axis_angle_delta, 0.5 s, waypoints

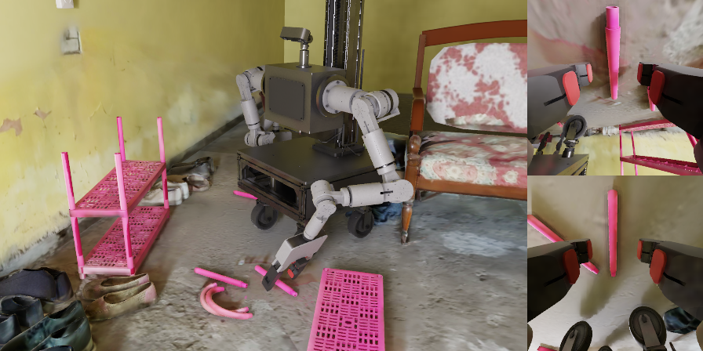R -226 -513 96, -1 1 -100, -94 34 2, 106. L 313 280 35, 5 -50 -86, 100 4 3, 106. Camera 1239 1547 1042, -52 -78 -34, -83 56 0

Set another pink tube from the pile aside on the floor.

right position: 0.3 0.0 -0.2; rotation: 0.21 -0.98 0.01 0.4
left position: -0.1 0.0 -1.1
